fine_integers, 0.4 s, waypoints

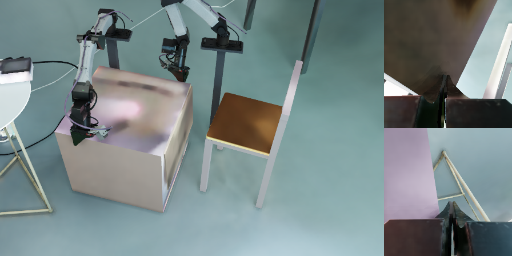R 603 -293 436, 36 -1 -93, 92 -13 36, 0. L 128 102 424, 49 -7 -87, -74 50 -45, 0. Camera 1708 303 1802, -68 -6 -73, -12 99 4
60283,-29269,43616,21537,18866,3867,0,12755,10214,42376,-13240,23548,-4290,0

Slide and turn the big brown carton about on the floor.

57491,-29586,42184,21944,19039,3157,0,15679,9090,43891,-12945,22181,-5549,0
